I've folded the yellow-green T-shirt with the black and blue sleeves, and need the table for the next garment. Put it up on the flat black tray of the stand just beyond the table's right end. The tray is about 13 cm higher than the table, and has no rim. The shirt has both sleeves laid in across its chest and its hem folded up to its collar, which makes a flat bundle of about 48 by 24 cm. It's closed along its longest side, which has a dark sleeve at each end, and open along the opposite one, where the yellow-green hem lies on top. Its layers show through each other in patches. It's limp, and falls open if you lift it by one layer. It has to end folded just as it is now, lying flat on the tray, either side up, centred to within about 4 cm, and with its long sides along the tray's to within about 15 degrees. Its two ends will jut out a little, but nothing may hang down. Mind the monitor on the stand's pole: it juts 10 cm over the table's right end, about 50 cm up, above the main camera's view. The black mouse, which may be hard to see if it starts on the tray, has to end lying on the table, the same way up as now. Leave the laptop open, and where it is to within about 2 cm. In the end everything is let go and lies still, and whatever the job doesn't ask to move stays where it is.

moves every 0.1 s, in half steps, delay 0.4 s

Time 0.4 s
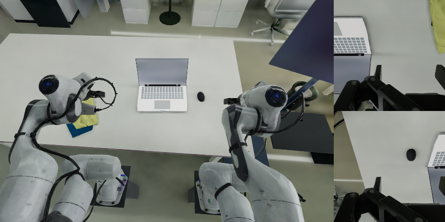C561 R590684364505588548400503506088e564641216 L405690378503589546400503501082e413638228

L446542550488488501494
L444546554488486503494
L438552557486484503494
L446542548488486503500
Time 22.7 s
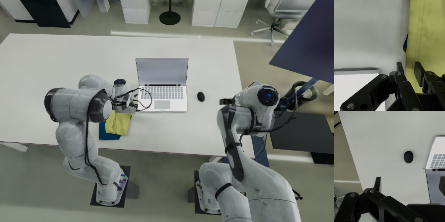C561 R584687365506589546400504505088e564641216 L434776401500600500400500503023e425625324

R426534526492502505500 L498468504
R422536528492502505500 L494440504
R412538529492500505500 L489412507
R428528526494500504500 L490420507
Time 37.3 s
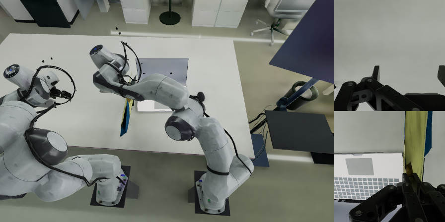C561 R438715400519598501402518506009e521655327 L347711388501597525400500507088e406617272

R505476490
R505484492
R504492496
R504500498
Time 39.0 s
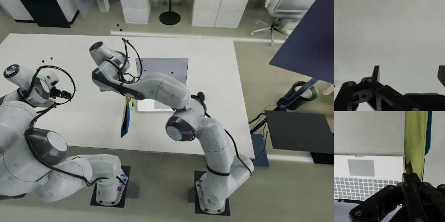C561 R441710397519598499402519500009e523651325 L347711388501597525400500507088e406617272

R576492474504484496491
R574496476504482498491
R581494478504480498491
R565492483504484500491
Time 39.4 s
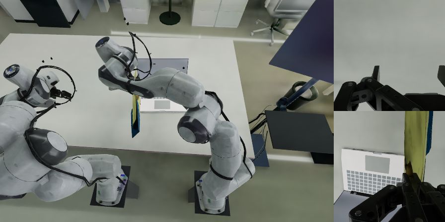C561 R454700394522598501403522492009e533638320 L347711388501597525400500507088e406617272

R569486481504484500491
R571484480506482500491
R577484480506480498491
R561484485506484500491
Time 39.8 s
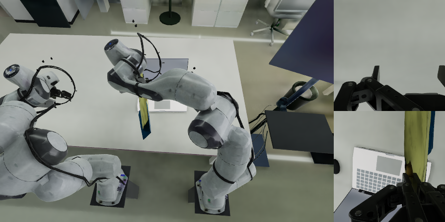C561 R469699391526597504405526485009e543628311 L347711388501597525400500507088e406617272

R565484485506482500491
R567482485506482500491
R577482486506480500491
R561482489506482500491
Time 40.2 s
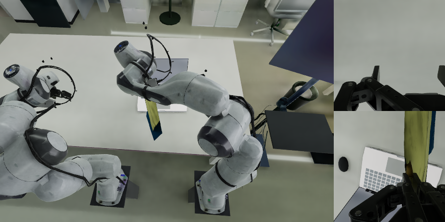C561 R481697389527596506407528478009e549622302 L347711388501597525400500507088e406617272

R563480489508482499491
R565478489508480499491
R573478488508480497491
R560480491506482500491
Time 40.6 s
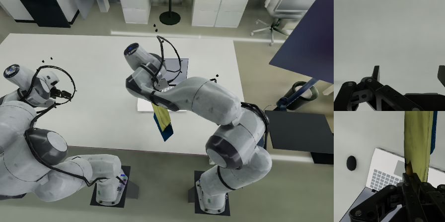C561 R493695387529595509409530472009e555618293 L347711388501597525400500507088e406617272

R561478489506482500491
R563478491508480499491
R571476490508478497491
R558478494508482497491
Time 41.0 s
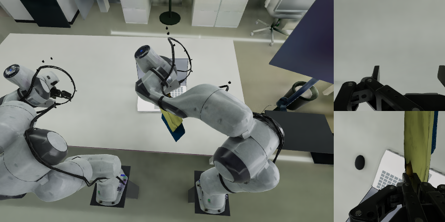C561 R505693384530594512412533466009e559616283 L347711388501597525400500507088e406617272

R560476493508482497491
R564474493508480497491
R572474494510478497491
R560474497510480497491
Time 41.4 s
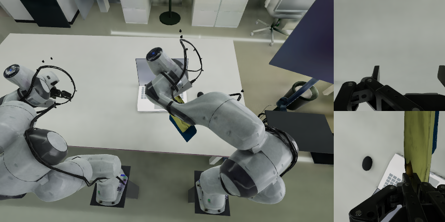C561 R517692382531594515415534460009e563615273 L347711388501597525400500507088e406617272

R562474497510480495491
R568472497511478493491
R576470498511476491491
R564470503511480491491
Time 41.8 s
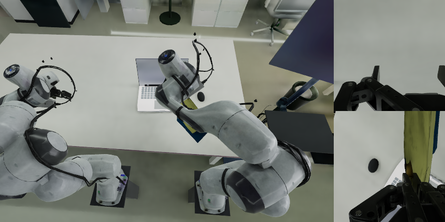C561 R529690380531594517419535454009e567616264 L347711388501597525400500507088e406617272

R568468501511480491491
R572466500513478491491
R582466500513476489491
R568468503513480491491
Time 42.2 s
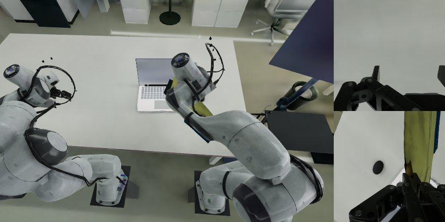C561 R540689377530593520422536448009e571617255 L347711388501597525400500507088e406617272

R570468499513480489491
R574466496513480489491
R584464495513478487491
R570464499511482489491
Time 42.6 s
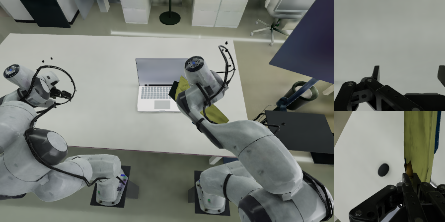C561 R552688375530592524427538443009e574620247 L347711388501597525400500507088e406617272

R572464496511480489491
R576462496513480487491
R586462495513478487491
R572464496513482487491
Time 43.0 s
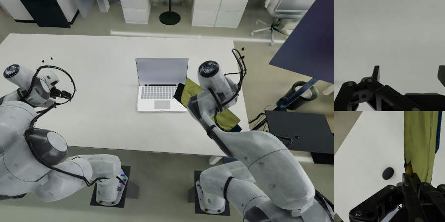C561 R563687372530592527432540438009e578624239 L347711388501597525400500507088e406617272

R574464494513482489491
R580462492515482489491
R589460489515482489491
R576462492513486489491
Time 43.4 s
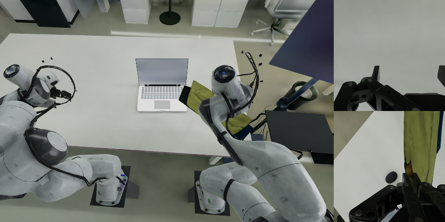C561 R575686370529591531438542434009e581629232 L347711388501597525400500507088e406617272

R577460488513486489491
R581460488515484489491
R591460485515484487491
R579460488513486489491
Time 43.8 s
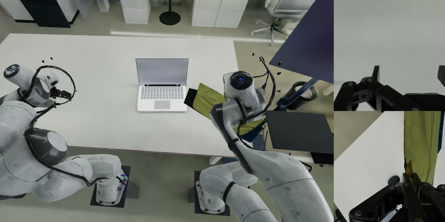C561 R586685366527590535443544430009e583634225 L347711388501597525400500507088e406617272

R581460484513488489491
R585460481515486487491
R597460478515486487491
R583462484513488487491
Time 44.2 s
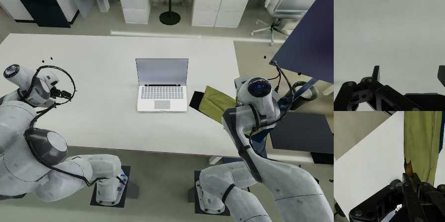C561 R596685363525589538448546428009e585640219 L347711388501597525400500507088e406617272

R585460479513490487491
R588460477513488487491
R600460472513488485491
R586460477513490487491
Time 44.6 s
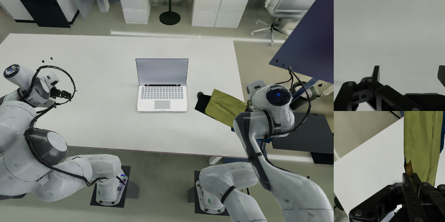C561 R608684359522588543453548426009e586647213 L347711388501597525400500507088e406617272

R590458473513492487491
R596458470513490487491
R608456466513490485491
R596456472511494485491
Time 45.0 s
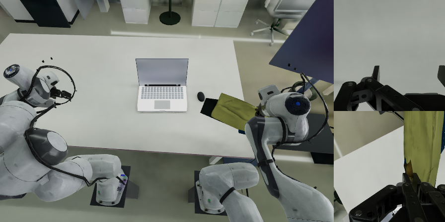C561 R618685355520586547459550424009e586653209 L347711388501597525400500507088e406617272

R600454470511494485491
R604454468511492485491e515534487
R613454461511492485491e517534489
R602456464509494487491
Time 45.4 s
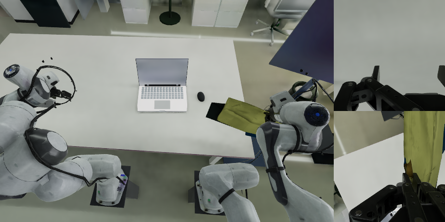C561 R629685350517585551464553423009e587659205 L347711388501597525400500507088e406617272

R601456462509494487491
R605458458507494487491
R615460453505492488491
R601460458505496488491
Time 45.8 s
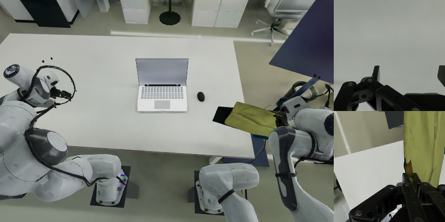C561 R639685347514582555470557423009e588664203 L347711388501597525400500507088e406617272

R603460458505494488491
R605460458505494488491
R613460455505492488491e535514505
R601462460503494490491e531508508
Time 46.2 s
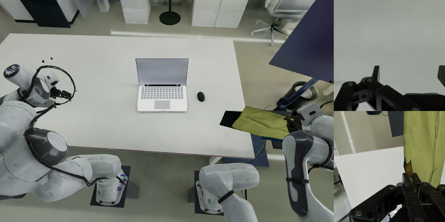C561 R650684342512580559475560424009e590668202 L347711388501597525400500507088e406617272

R603462460503494490491
R605460460503492490491
R613458459505490490491
R600458464505494492491
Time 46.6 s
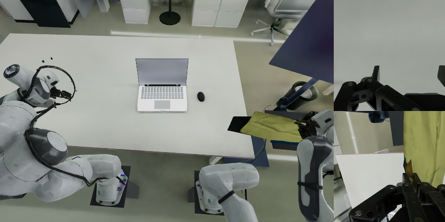C561 R662684337510578562480562424009e592670202 L347711388501597525400500507088e406617272

R602458466503496492491e544498519
R606458466504496494491e546494521
R615458463503496492491
R600458468502498494491
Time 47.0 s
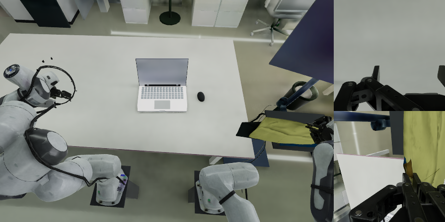C561 R672685333508577563485564424009e596671202 L347711388501597525400500507088e406617272

R604456470
R606456472
R614454471500500494491
R604454472497502492491
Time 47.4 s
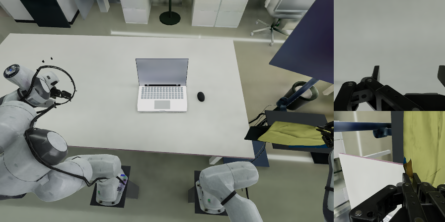C561 R683685329506575565489566425009e601673204 L347711388501597525400500507088e406617272

R598454472497502492491
R588452473497504492491
R580450472495504492491
R574450472495504492491
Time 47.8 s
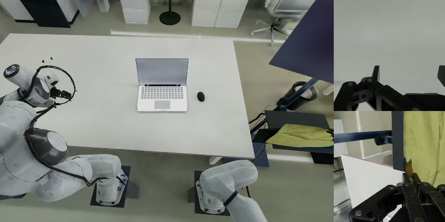C561 R697686327503574567491567427009e608674208 L347711388501597525400500507088e406617272

R566450473495504492491
R558450475495504490491
R552450476493506490491
R550448474493506490491
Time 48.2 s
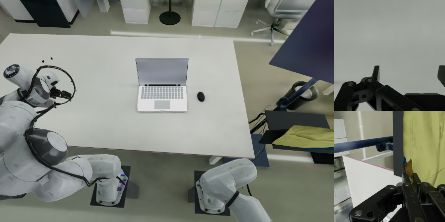C561 R705686326502573568491568427009e614675211 L347711388501597525400500507088e406617272

R548448474493506492491
R550448472493506490491
R546448474493506490491
R540448475493506490491
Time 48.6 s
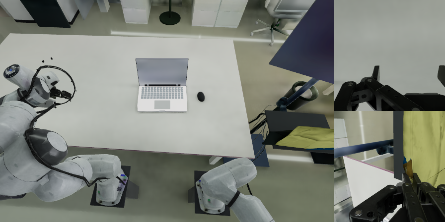C561 R710686325502573569492569428009e617675213 L347711388501597525400500507088e406617272

R534448475493506490491
R530448476493506492491
R528450476493506492491
R528450478493506490491
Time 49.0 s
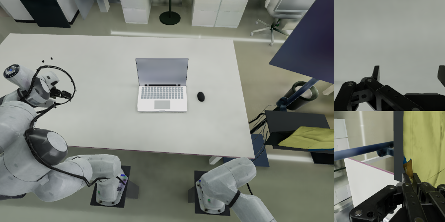C561 R713686325501572569492569428009e619675214 L347711388501597525400500507088e406617272

R525452480493506492491
R515462485494504494491
R507478491494504496491
R504494498
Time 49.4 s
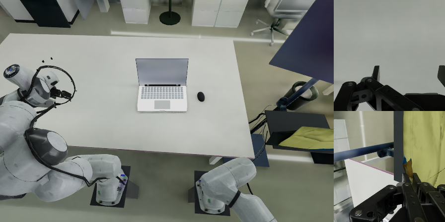C561 R714685324502572569492569428009e619674215 L347711388501597525400500507088e406617272

R500504500
R500508500
R500510500
R500508500
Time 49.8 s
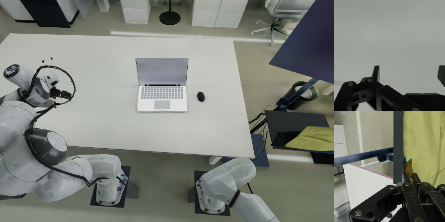C561 R717679322506575566493566426009e618670216 L347711388501597525400500507088e406617272

R498504500
R498502502
hold
hold
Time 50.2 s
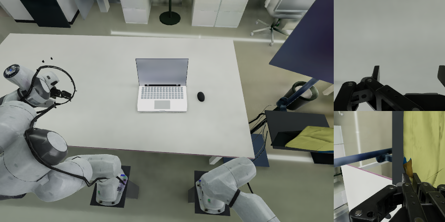C561 R717679322507576565493565425009e618669217 L347711388501597525400500507088e406617272

hold
hold
R498498502
R496498504
R496496504
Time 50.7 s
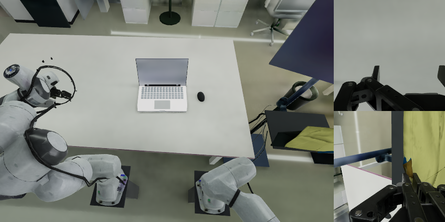C561 R717680322506575565493566425009e618669216 L347711388501597525400500507088e406617272

R496496504
R498496502
hold
hold
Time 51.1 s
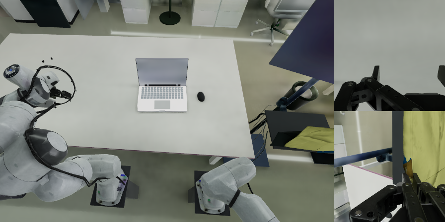C561 R717680321506575566492567426009e619670216 L347711388501597525400500507088e406617272

hold
hold
hold
hold
